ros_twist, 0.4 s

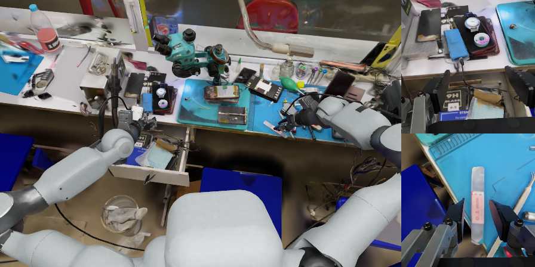R 590 -330 41, 33 34 -88, 73 -69 1, 34. L 609 216 126, 72 -15 -67, -21 -98 0, 69. Camera -38 30 1127, 49 -2 -87, -5 -100 0

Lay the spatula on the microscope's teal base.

right_twist: {linear: {x: -0.005, y: -0.014, z: -0.010}, angular: {x: 0.01, y: 0.00, z: -0.04}}
right_gripper: {position: 0.034}
left_twist: {linear: {x: 0.000, y: 0.000, z: 0.000}, angular: {x: 0.00, y: 0.00, z: 0.00}}
left_gripper: {position: 0.070}
